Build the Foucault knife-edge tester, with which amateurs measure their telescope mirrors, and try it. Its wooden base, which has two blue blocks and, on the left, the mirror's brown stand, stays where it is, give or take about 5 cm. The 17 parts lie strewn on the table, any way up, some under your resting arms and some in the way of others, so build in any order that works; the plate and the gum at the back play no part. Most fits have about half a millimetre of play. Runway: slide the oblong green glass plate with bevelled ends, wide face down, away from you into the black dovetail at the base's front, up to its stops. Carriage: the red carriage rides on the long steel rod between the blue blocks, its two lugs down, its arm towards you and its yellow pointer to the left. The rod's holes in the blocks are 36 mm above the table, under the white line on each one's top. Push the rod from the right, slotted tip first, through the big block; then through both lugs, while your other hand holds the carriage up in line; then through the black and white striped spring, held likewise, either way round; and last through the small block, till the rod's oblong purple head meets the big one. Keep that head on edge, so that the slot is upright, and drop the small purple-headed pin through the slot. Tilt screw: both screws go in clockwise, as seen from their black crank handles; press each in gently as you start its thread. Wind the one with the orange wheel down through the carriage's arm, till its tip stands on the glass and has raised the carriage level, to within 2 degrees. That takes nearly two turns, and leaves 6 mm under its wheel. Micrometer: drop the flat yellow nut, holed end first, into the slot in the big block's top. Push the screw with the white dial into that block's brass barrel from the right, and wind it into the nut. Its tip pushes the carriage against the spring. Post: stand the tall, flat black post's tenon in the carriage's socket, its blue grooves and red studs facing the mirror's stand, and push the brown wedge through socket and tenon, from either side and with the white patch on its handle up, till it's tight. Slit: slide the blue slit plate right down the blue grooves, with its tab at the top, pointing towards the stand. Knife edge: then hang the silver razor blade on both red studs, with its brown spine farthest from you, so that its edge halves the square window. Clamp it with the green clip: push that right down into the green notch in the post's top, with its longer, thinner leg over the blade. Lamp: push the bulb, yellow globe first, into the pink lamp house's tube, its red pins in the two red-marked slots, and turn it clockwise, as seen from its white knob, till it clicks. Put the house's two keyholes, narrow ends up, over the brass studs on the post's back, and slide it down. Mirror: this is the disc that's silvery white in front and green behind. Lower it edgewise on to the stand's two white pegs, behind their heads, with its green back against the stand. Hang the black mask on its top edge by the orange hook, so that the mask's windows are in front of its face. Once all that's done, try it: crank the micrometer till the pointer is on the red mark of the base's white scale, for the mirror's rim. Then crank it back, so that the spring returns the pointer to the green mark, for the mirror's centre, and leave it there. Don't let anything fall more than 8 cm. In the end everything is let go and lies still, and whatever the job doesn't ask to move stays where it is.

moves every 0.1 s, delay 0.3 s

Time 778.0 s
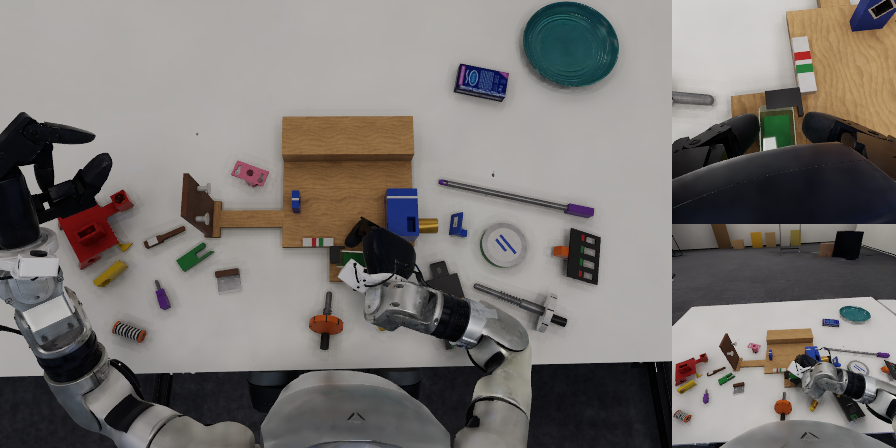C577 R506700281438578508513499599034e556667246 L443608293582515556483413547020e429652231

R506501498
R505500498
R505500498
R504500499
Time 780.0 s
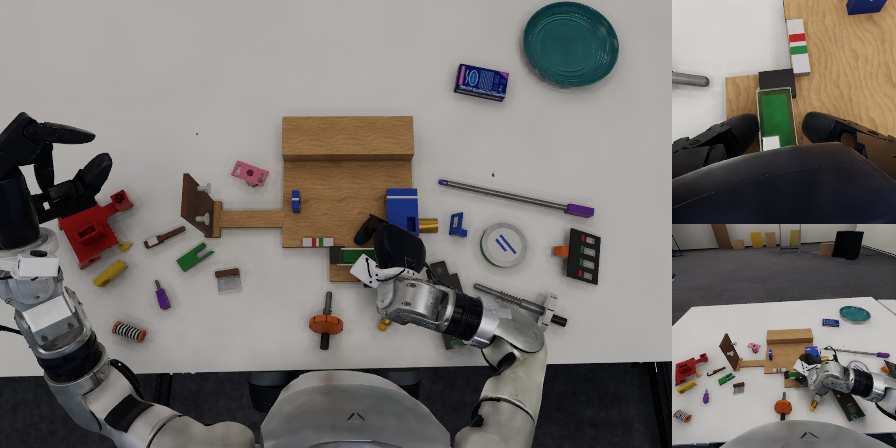C577 R510701282438578505511502599034e560665246 L443608293582515556483413547020e429652231

R501499500
hold
R505490498
R509481497
R513466497502499504500
R517456500504498507500
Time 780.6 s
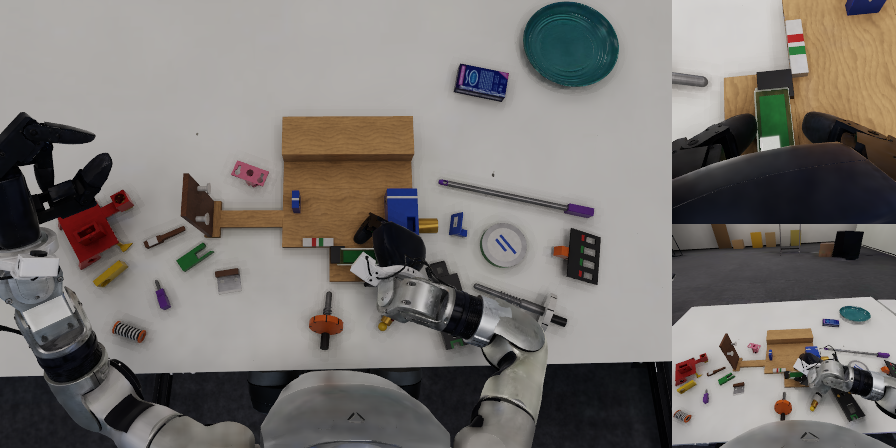C577 R510701282438578505510502599036e559664246 L443608293582515556483413547020e429652231

R524450515510502511500
R524449525512503514500
R532454535516506511490
R539456540518506508490
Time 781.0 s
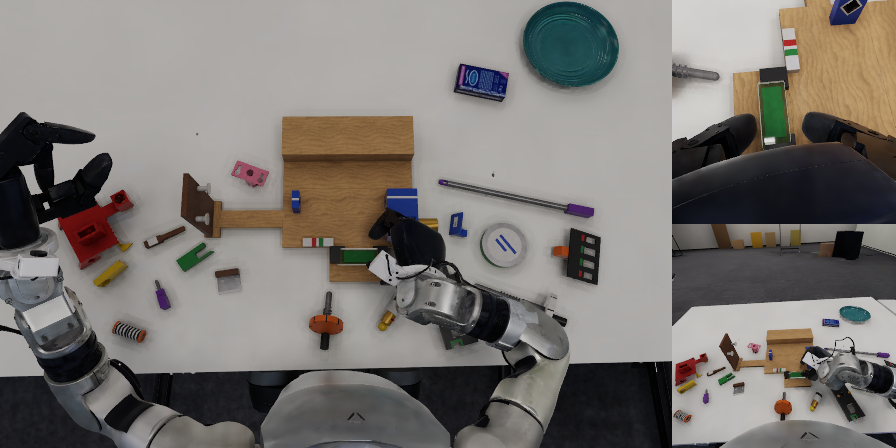C577 R517690283435576508511499599036e566659245 L443608293582515556483413547020e429652231

R546464538516505502493
R553468537515504498500
R558479531510501491500
R563490526505499487500
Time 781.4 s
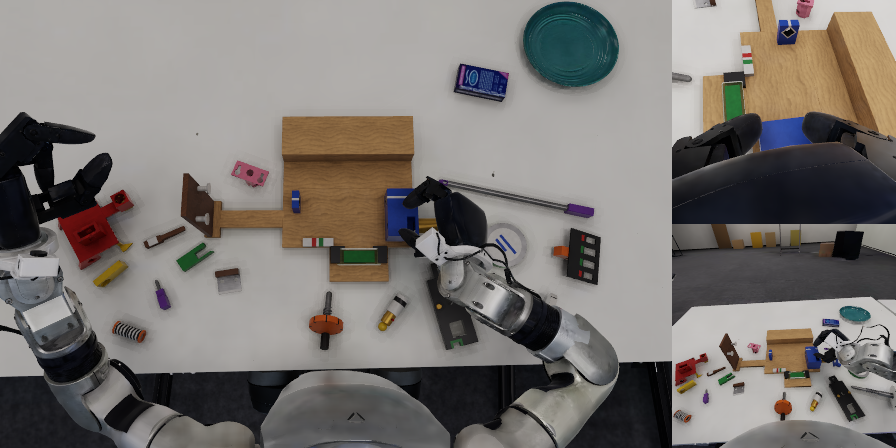C577 R528678291429567521518488598031e575651240 L443608293582515556483413547020e429652231

R565505518497498482500
R566515512491499479500
R565527504485501478500
R563534500481504478500
